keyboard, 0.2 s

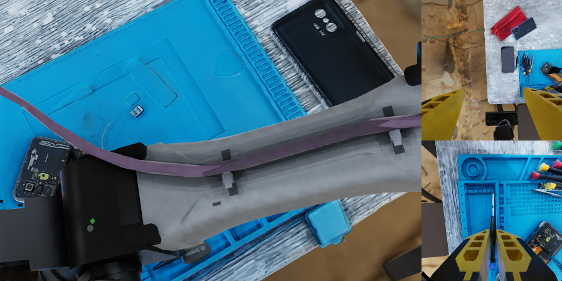R -151 624 63, -35 93 -10, -48 -9 87, 9. L -467 360 -16, -22 89 41, 88 0 48, 94. Camera 667, 0 95 32, 100 0 0

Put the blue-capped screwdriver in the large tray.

R> a1 r1 z13
